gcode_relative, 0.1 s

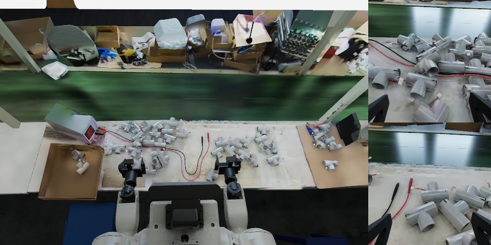R 452 -247 135, 94 2 -34, 3 -100 2, 89. L 445 255 130, 93 2 -36, 2 -100 2, 89. Camera 29 20 1322, 48 -3 -88, -2 -100 2

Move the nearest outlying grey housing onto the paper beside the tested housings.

T1 G91 G1 X-2.2 Y1.6 Z-0.7 A0.1 B2.3 C-0.4 S90.0
T2 G91 G1 X0.0 Y0.4 Z0.0
